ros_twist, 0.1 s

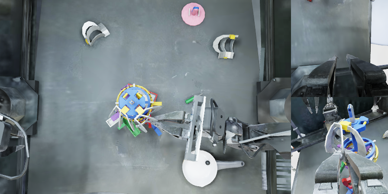R -34 -18 228, 17 98 -13, 95 -19 -24, 3. L -82 298 244, -20 -39 -90, -97 -3 23, 14. Camera -4 6 721, 6 0 -100, 0 -100 0

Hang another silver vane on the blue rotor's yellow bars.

right_twist: {linear: {x: 0.015, y: -0.010, z: 0.007}, angular: {x: 0.02, y: 0.02, z: 0.13}}
right_gripper: {position: 0.000}
left_twist: {linear: {x: 0.000, y: 0.000, z: 0.000}, angular: {x: 0.00, y: 0.00, z: 0.00}}
left_gripper: {position: 0.014}
